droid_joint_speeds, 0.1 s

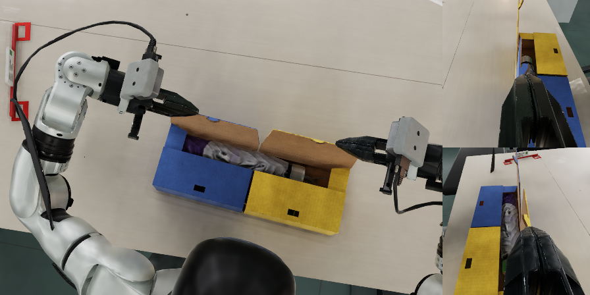R joints -59 -58 20 14 46 24 85, 291 -91 199, -3 94 -35, 100 2 -3, 0. L joints -39 69 0 3 -46 29 -84, 269 139 195, 12 -94 -31, -99 -13 3, 0. Camera 77 26 922, 21 7 -98, 33 -95 0

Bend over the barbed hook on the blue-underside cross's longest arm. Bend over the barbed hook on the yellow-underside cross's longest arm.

[-0.08, 0.10, 0.07, 0.07, -0.04, -0.18, 0.09, 1.00, -0.17, 0.11, -0.33, 0.00, -0.13, -0.20, 0.01, 1.00]
